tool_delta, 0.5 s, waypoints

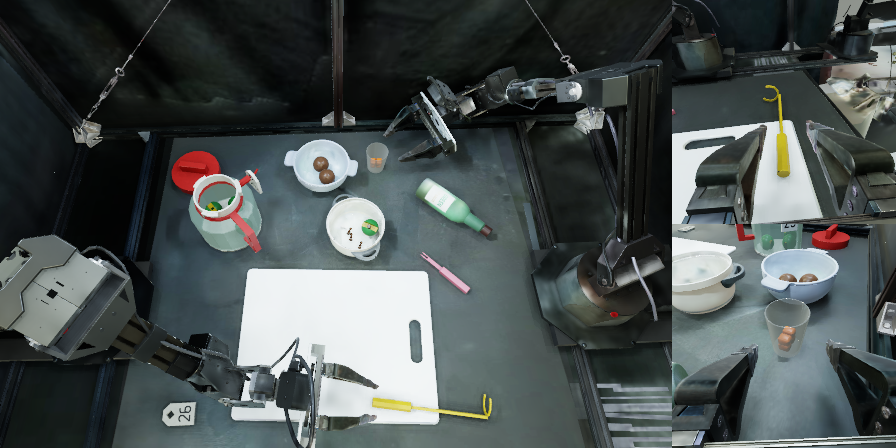R 124 762 564, -88 28 -38, -40 -1 92, 62. L 47 722 43, 99 9 -11, -11 1 -99, 36. Camera 811, -1 90 44, 100 1 0

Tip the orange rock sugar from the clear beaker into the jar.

R498496548501500500501 L500500500500500500501
